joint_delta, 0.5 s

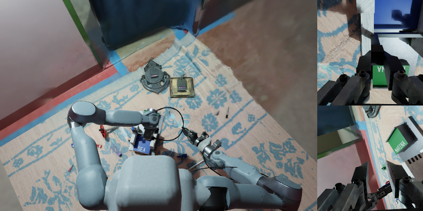R joints -71 17 -21 109 148 -1 -21, 359 -176 271, 68 61 -41, -46 -8 -88, 26. L joints -18 -68 89 -99 25 -17 59, 349 25 208, -2 0 -100, 23 97 -1, 15. Camera 48 -24 1555, 35 0 -94, 0 -100 0

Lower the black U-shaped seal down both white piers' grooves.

R500500500500500500500501 L522491510526520501482485
